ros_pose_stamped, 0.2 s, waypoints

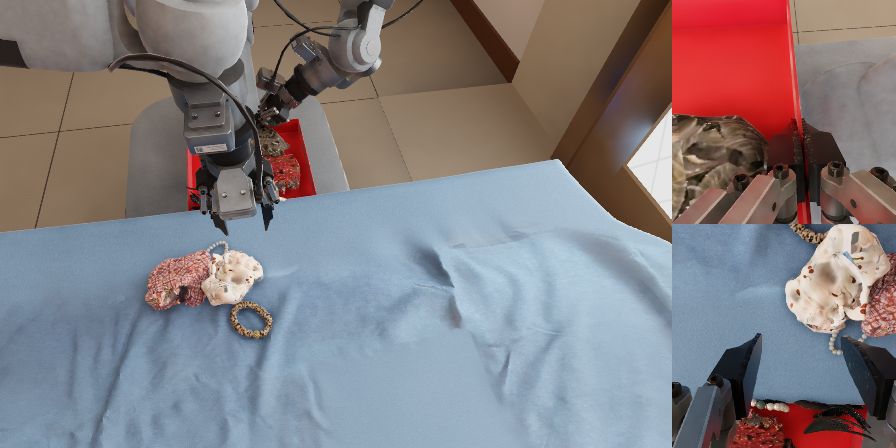R 330 31 109, 1 0 -100, 2 -100 0, 54. L -37 37 -41, 1 -77 -64, -100 -1 0, 2. Camera 717 68 615, -58 14 -80, 20 98 3
right_pose: {position: {x: 0.3303, y: 0.0310, z: 0.1092}, orientation: {x: 1.000, y: 0.009, z: 0.005, w: 0.000}}
right_gripper: {position: 0.0543}
left_pose: {position: {x: -0.0372, y: 0.0370, z: -0.0407}, orientation: {x: 0.643, y: -0.639, z: 0.301, w: 0.298}}
left_gripper: {position: 0.0018}

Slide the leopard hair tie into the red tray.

right_pose: {position: {x: 0.3999, y: 0.0188, z: 0.1075}, orientation: {x: 0.999, y: 0.004, z: 0.044, w: 0.002}}
right_gripper: {position: 0.0537}
left_pose: {position: {x: -0.0371, y: 0.0371, z: -0.0407}, orientation: {x: 0.643, y: -0.638, z: 0.301, w: 0.297}}
left_gripper: {position: 0.0000}
